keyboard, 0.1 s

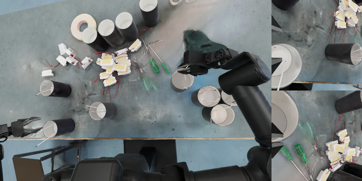R 72 705 172, -65 76 2, 3 -1 100, 9. L -722 705 -104, 61 76 21, 32 1 -95, 47. Camera 909, -21 97 10, 98 21 0

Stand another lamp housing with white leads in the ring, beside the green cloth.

R> d12 w7 e1 x9 L> x1
